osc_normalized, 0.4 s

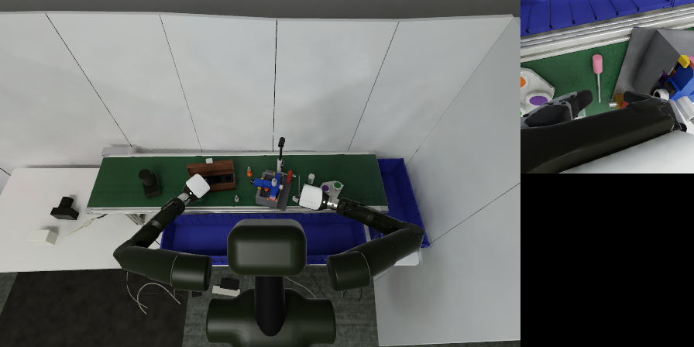R 383 -158 120, 49 17 -85, 8 97 24, 35, tips -6 120 172, -8 174 178, -15 118 112, -34 121 109, -54 124 107. L 438 319 72, 28 25 -93, 67 -74 1, 11, tips 5 135 164, 7 168 168, 20 125 109, 38 127 108, 58 129 106. Camera -161 9 1270, 51 2 -86, -1 -100 -2

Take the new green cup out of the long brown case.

[0.000, 0.000, 0.000, 0.000, 0.000, 0.000, 0.22, 0.000, 0.000, 0.000, 0.000, 0.000, 0.000, 0.000, 0.000, 0.000, 0.000, 0.000, 0.000, 0.000, 0.000, 0.000, -0.001, 0.006, -0.061, 0.000, 0.000, 0.000, 1.00, 0.000, 0.000, 0.000, 0.000, 0.000, 0.000, 0.000, 0.000, 0.000, 0.000, 0.000, 0.000, 0.000, 0.000, 0.000]
